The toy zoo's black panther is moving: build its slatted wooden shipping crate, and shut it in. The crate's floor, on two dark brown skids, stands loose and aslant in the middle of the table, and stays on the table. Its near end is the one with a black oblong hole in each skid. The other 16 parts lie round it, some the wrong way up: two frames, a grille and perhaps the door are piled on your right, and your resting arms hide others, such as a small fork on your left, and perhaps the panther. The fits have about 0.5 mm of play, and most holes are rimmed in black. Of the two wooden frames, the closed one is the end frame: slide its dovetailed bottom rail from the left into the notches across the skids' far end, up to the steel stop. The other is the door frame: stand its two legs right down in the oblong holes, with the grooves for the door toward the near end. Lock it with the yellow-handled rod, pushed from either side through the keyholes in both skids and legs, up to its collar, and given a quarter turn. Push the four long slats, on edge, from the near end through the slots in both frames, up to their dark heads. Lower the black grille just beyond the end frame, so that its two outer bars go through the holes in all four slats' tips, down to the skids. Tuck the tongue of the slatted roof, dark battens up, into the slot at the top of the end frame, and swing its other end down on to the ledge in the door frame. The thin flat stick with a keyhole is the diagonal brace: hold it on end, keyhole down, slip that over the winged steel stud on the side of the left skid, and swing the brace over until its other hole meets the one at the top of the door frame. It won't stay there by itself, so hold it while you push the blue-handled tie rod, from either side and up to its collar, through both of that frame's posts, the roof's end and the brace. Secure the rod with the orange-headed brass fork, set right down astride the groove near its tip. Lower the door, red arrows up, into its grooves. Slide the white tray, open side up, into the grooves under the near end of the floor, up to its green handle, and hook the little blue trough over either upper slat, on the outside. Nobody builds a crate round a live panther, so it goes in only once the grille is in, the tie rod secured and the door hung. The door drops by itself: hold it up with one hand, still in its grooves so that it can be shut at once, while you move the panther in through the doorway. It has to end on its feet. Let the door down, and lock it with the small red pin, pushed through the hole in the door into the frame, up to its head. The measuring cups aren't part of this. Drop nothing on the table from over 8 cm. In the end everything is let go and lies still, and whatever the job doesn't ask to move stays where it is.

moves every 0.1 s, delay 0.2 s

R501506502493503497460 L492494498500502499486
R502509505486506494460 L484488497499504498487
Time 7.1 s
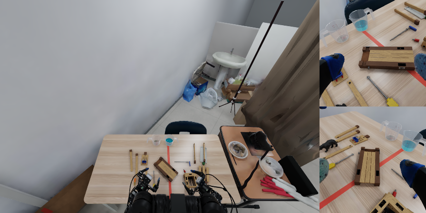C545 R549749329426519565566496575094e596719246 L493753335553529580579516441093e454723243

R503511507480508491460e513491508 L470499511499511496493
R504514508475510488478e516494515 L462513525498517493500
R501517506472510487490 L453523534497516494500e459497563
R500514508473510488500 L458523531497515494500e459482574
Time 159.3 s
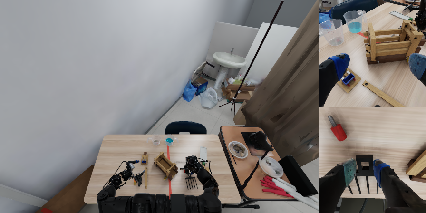C545 R564796349501599485600500509022e582729308 L470760350579521558559501419079e432709282

R470446518516494508490e517484504
R470445519516494508490e514482508
R472445521517493507490
R470445520517493508490
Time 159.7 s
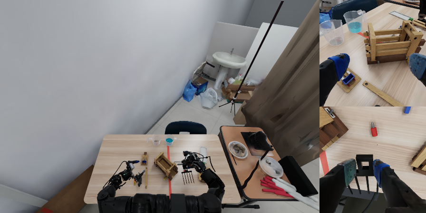C545 R553775356491599505598508517022e588725308 L470760350579521558559501419079e432709282

R470444519516494508490
R471443520517495508490e501480515
R470443520517494509490e500478516
R467447520519493508490
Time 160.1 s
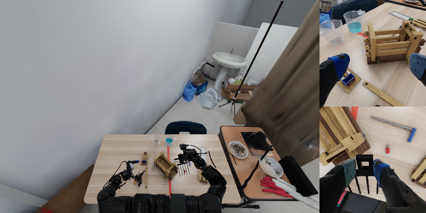C545 R541754363478594525595514527022e589719312 L470760350579521558559501419079e432709282

R464451521521493509490
R454463520525490512490
R451473521528489514490
R449493515527489515490
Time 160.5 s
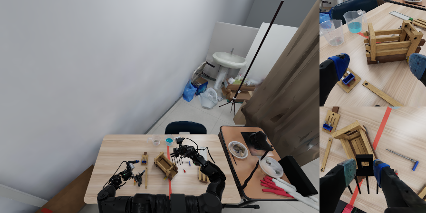C545 R527735372463579549589515542022e587717316 L470760350579521558559501419079e432709282

R450504513526489514490
R453515509524489513490
R457520509523490512490
R467529507519492510490
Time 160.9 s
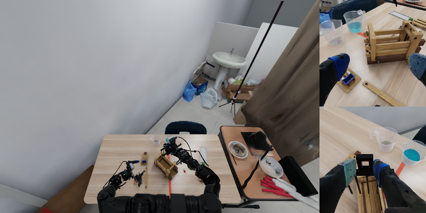C545 R507732379440544567577510562022e580725313 L470760350579521558559501419079e432709282

R474534505516494509490
R490536501508497504490
R501536497
R507528498
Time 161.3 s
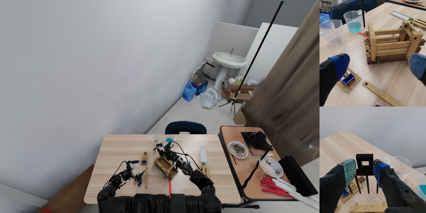C545 R497744381430520568570504571022e574732309 L470760350579521558559501419079e432709282

R507526498
R503515498
R501507499
hold
